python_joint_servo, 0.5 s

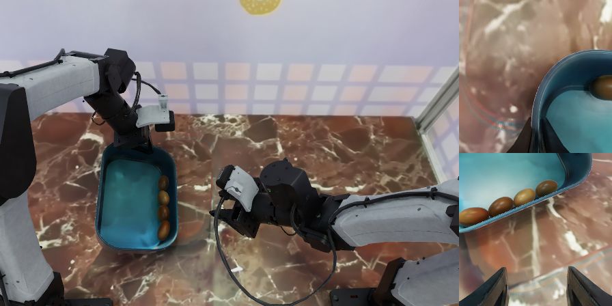R joints 52 85 24 29 -12 -8, 199 1 77, 34 77 -53, 91 -40 0, 46. L joints -14 114 83 -58 20 66, 349 165 67, -6 -34 -94, -98 -15 12, 5. Camera -81 11 697, 55 -5 -84, -4 -100 3
right.servo_j([0.906, 1.480, 0.411, 0.500, -0.207, -0.135])
right.gripper.move(0.046)
left.servo_j([-0.239, 1.985, 1.454, -1.018, 0.357, 1.154])
left.gripper.move(0.005)

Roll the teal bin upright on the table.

right.servo_j([0.910, 1.470, 0.405, 0.509, -0.240, -0.141])
left.servo_j([-0.101, 2.010, 1.256, -0.772, 0.804, 1.313])
left.gripper.move(0.000)
